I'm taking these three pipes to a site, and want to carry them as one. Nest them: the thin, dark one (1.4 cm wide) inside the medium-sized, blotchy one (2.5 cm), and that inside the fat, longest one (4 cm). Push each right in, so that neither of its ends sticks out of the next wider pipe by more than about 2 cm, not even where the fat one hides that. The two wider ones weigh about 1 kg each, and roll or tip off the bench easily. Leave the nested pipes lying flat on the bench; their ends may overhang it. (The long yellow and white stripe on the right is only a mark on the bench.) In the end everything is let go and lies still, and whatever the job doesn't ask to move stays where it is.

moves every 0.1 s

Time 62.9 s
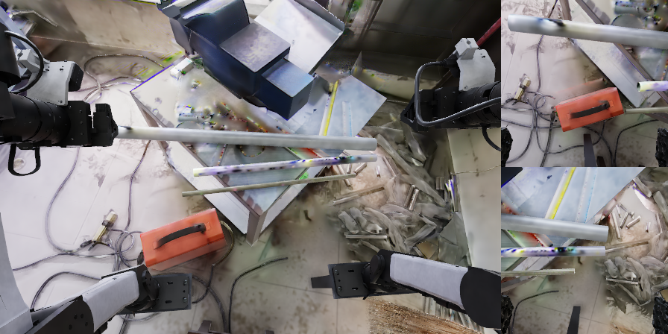C565 R589601326495588548600501508094 L429603314499589545600498506094

R494505499498504501500
R489509499496508502500
R476521497491519504492
R466530496488529507492
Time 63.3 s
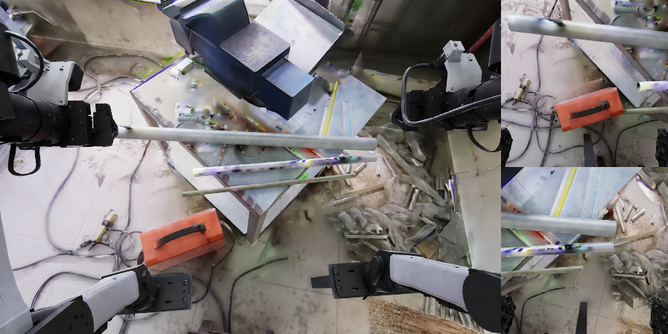C565 R582605326496590544600504502089 L429603314499589545600498506094

R459538494484538508489
R460541494482546508493
R461542493481550508490
R462543489480552507493
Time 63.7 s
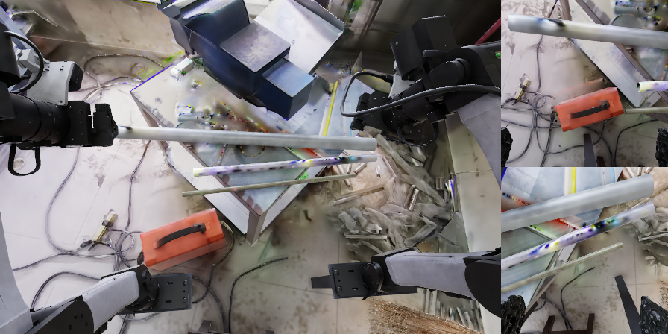C565 R565617326499596528594510468076 L429603314499589545600498506094

R462543486480552507490
R460543485479551507493
R459543483479551507490
R455543482478550508493
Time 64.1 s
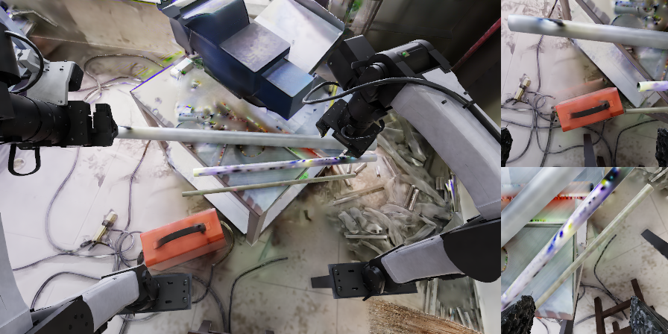C565 R551630325501600509570506429063 L429603314499589545600498506094

R452542482477549508489
R449542484478548509493
R452541485481541508491
R456539486483535507494
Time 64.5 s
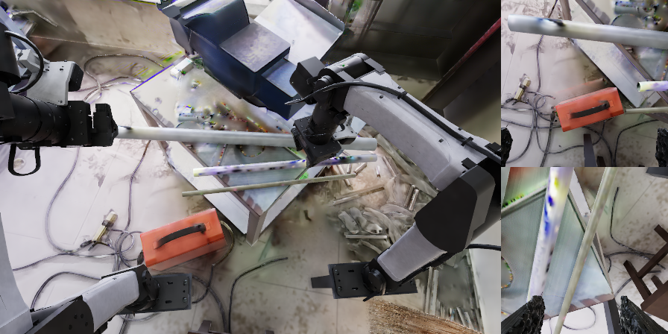C565 R536643322493599492536495407050 L429603314499589545600498506094

R463537486488525505491
R468537488491517503494
R473536488493510501492
R475535490495506500495
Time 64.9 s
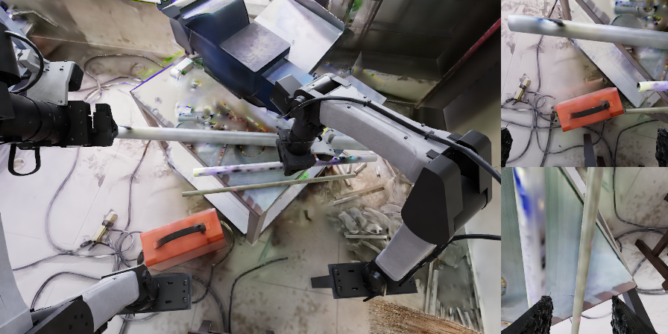C565 R526654320488599488522491403040 L429603314499589545600498506094

R482529491495505499495
R487523491495504499500
R494514492496503499500
R498509491495502499500
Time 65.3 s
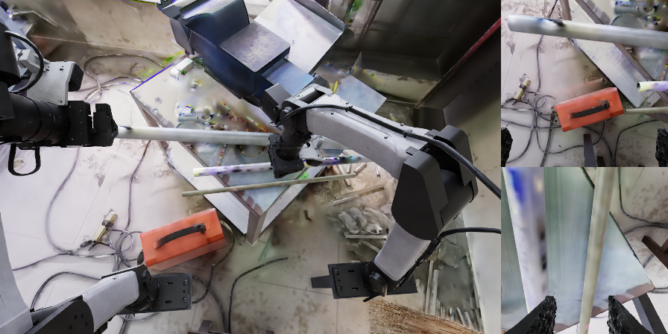C565 R521659321487599490520492402037 L429603314499589545600498506094

R501507489494502498500
R502506488494501498500
R503506488494501497500
R503506487494501497500
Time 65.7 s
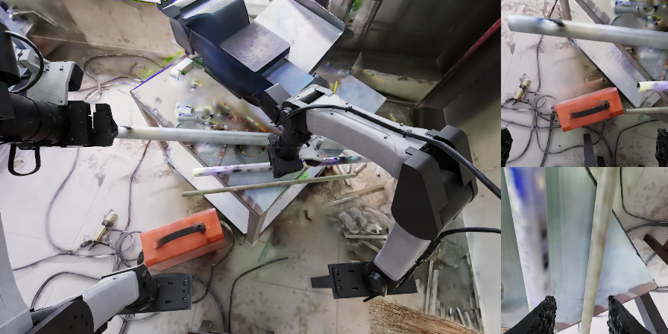C565 R521659321486598490520492402037 L429603314499589545600498506094

R503506488494501497500
R504504489495501497500
R504502492496501498500
R504500494497500498500
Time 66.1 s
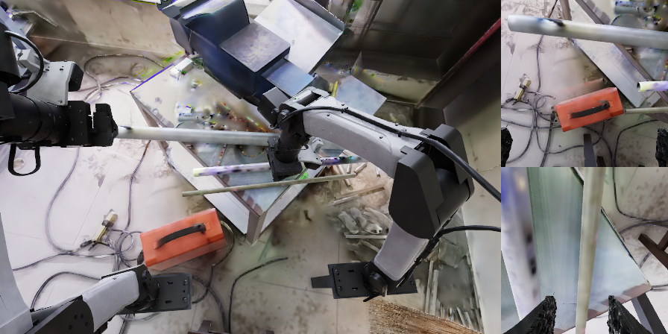C565 R521661319487598486519489402037 L429603314499589545600498506094

R503500496
R502500498
hold
hold
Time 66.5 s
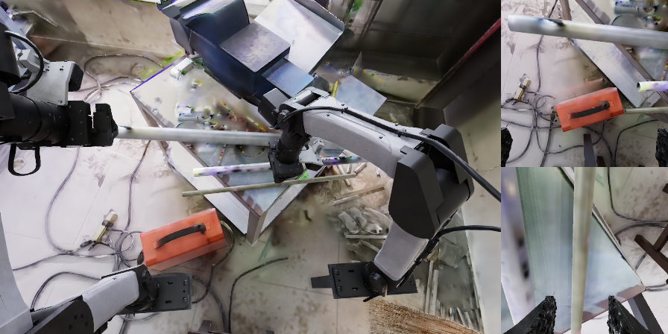C565 R522661318488598485518487403037 L429603314499589545600498506094

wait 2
R499507500
R500514498
R500526497
R497534501
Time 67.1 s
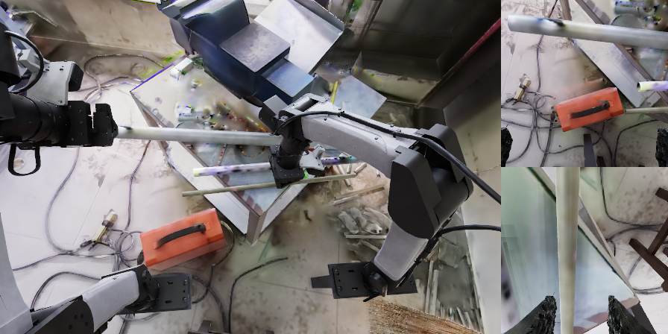C565 R524666315491598481518483403037 L429603314499589545600498506094

R494532506504499503500
R491527510505500504500
R490519511505500504500
R492517509504500503500
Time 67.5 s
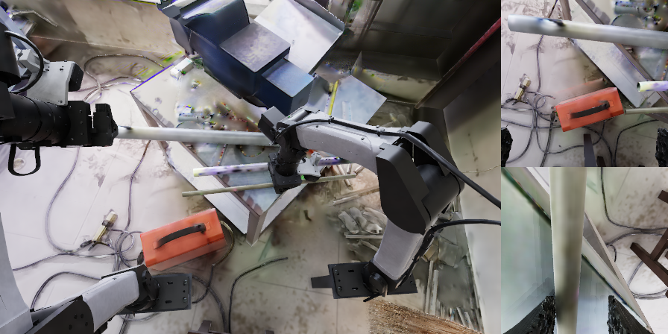C565 R524673315491598481519483403036 L429603314499589545600498506094

R500500500500500500500
hold
R500499500
R500498501
hold
R496499504502500502500
R492500508504500504500
R492500508504500504464
R492500508504500503464
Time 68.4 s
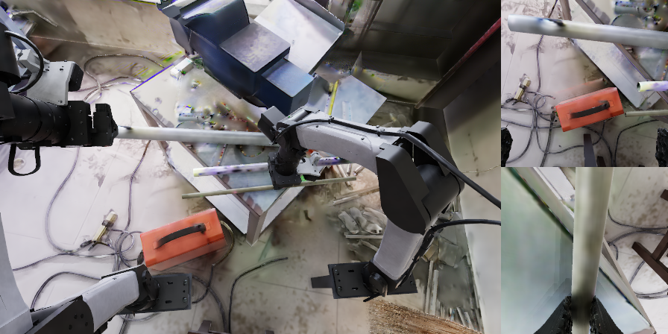C565 R523673315491598482519484403014 L429603314499589545600498506094

R494500506503500503486
R495500507503499503487
R494500507503499503488
R494500506503499503488
R495495506503499503490
R495490506503499502490
R495485506503499502490
R495481506503500502490
R495481506503499502490
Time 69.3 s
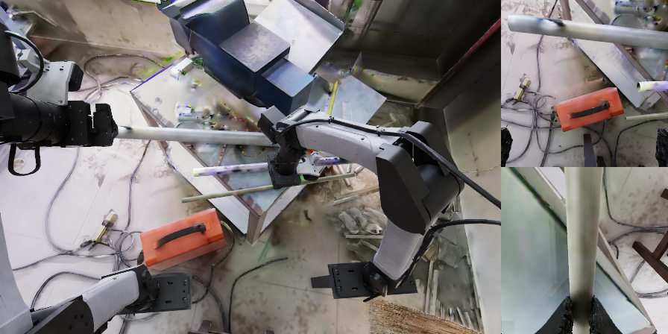C565 R523673316490598483518485403013 L429603314499589545600498506094

R495481506503499502490
R497483504502499502490
R498484502
R498484502
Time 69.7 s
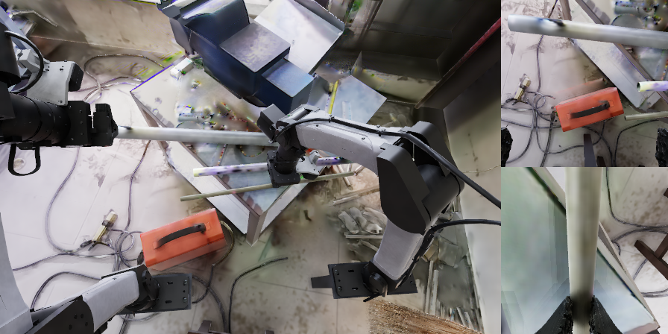C565 R522672316490598483519485403013 L429603314499589545600498506094

R498484502
R498486502
R499489501
R500491500
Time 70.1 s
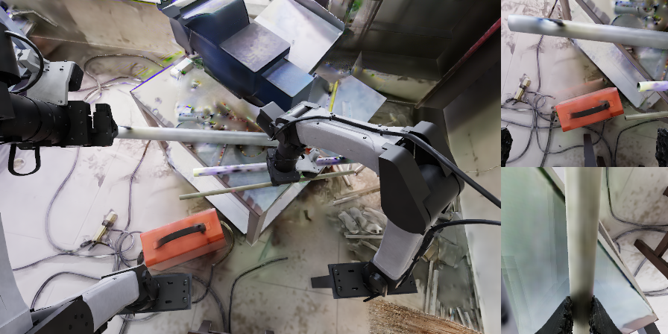C565 R522670317490598483519485403013 L429603314499589545600498506094

R500492500
R499493501
R499496502
R499499502
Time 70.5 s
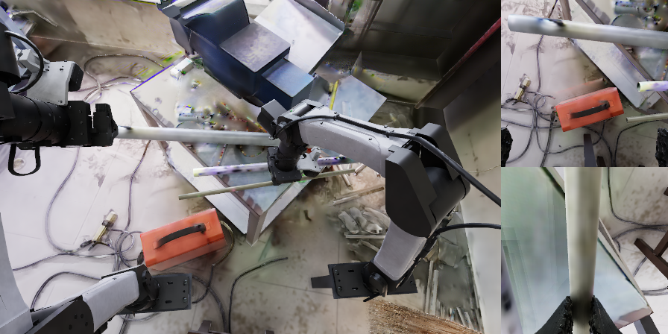C565 R522668317489598484519487403013 L429603314499589545600498506094

hold
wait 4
R508500501501501500490 L508503500502503501500
R517498502502502500490 L515507500504507502500
R539495503504503500490 L533515500509515505500
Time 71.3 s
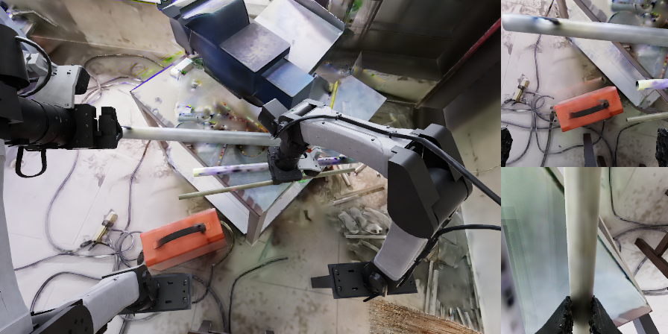C565 R523667317488598485520488403013 L432606314500589545600498502094

R560494503506504500490 L549518501514522507500
R576497505507505499490 L562520504520528509494
R580500507509504498490 L565520509524530510494
R579504508509502498490 L566521513526531511493
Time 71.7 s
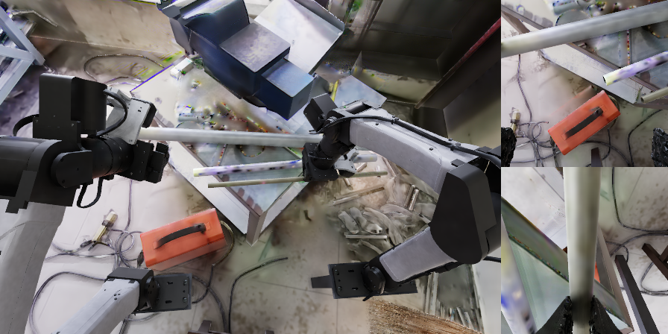C565 R546663318484598492511494401013 L454617311512583554595506469088

R580507508510500497490 L567519517527530510500
R580508508510500497490 L567517519529530510495
R580508507510499497490 L568515519530530508500
R580508507509498496490 L570513518530530507495
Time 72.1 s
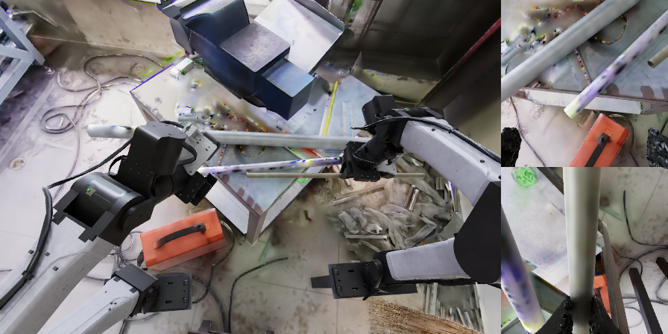C565 R571662320483599502503502400013 L477630311526575561575524439082

R580509507509497496490 L572510518531531506500
R579510507508496496490 L576510519531532506495
R578512506507496497490 L578514518530533506500
R576513507505495497490 L579513516530533505495
